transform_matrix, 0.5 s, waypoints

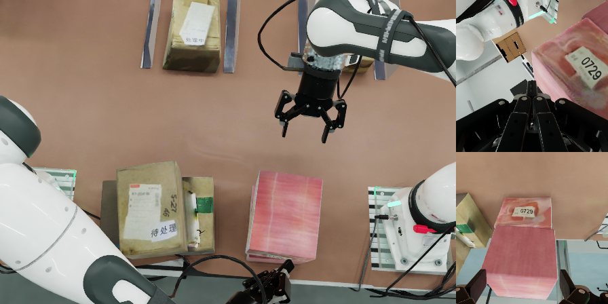R 102 -180 266, -66 11 -74, -10 -99 -6, 89. L -180 -142 280, 67 -66 -35, 12 56 -82, 1. Camera -231 -14 1160, 31 0 -95, 4 -100 1
right matrix: 0.746 -0.100 -0.658 0.102 -0.034 -0.993 0.112 -0.180 -0.665 -0.061 -0.745 0.266; gripper: 0.089
left matrix: -0.733 0.120 0.669 -0.180 -0.507 0.560 -0.656 -0.142 -0.454 -0.820 -0.349 0.280; gripper: 0.001

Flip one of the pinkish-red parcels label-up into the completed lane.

right matrix: 0.679 -0.112 -0.725 0.071 -0.014 -0.990 0.140 -0.165 -0.734 -0.085 -0.674 0.271
left matrix: -0.719 0.081 0.690 -0.196 -0.590 0.453 -0.668 -0.124 -0.366 -0.888 -0.278 0.275; gripper: 0.000
